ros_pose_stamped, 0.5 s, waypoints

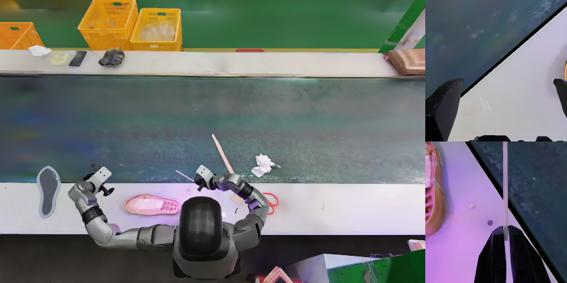R 279 44 80, 29 69 -66, 86 -49 -14, 4. L 244 432 156, 56 -10 -82, -60 -73 -33, 81. Camera -145 -22 1052, 56 -1 -83, 0 -100 1
right_pose: {position: {x: 0.2787, y: 0.0436, z: 0.0802}, orientation: {x: -0.801, y: -0.433, z: -0.323, w: 0.259}}
right_gripper: {position: 0.0041}
left_pose: {position: {x: 0.2441, y: 0.4316, z: 0.1565}, orientation: {x: -0.882, y: 0.364, z: -0.292, w: 0.066}}
left_gripper: {position: 0.0814}

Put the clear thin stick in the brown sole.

right_pose: {position: {x: 0.2021, y: 0.1702, z: 0.0781}, orientation: {x: -0.738, y: -0.555, z: -0.247, w: 0.295}}
right_gripper: {position: 0.0000}
left_pose: {position: {x: 0.2442, y: 0.4314, z: 0.1566}, orientation: {x: -0.882, y: 0.363, z: -0.291, w: 0.065}}
